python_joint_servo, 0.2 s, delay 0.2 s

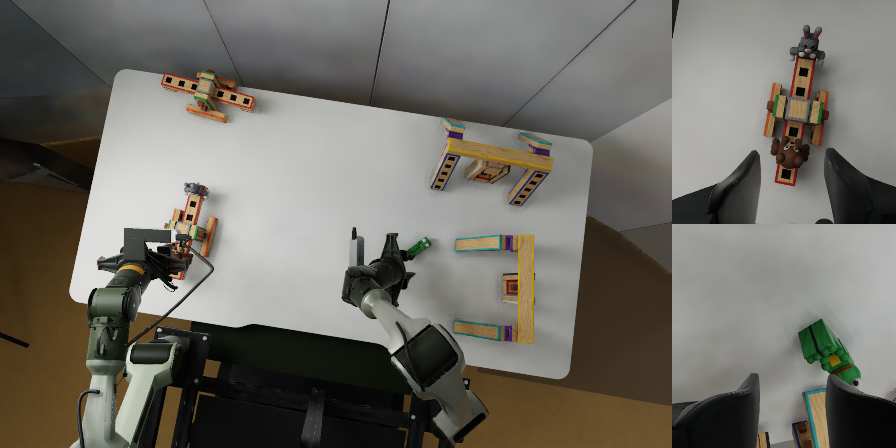R joints 48 120 -56 -47 53 -12, 283 -173 51, 30 -49 -82, 95 19 24, 36. L joints 8 52 -38 0 52 0, 216 341 227, 45 10 -89, 16 -99 -3, 41. Camera 210 -23 1295, 11 2 -99, 18 -98 0
right.servo_j([0.833, 2.093, -0.978, -0.822, 0.923, -0.212])
right.gripper.move(0.036)
left.servo_j([0.137, 0.914, -0.664, 0.003, 0.907, -0.001])
left.gripper.move(0.041)

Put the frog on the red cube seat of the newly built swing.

right.servo_j([0.918, 2.129, -0.948, -0.963, 0.970, -0.381])
right.gripper.move(0.037)
left.gripper.move(0.042)
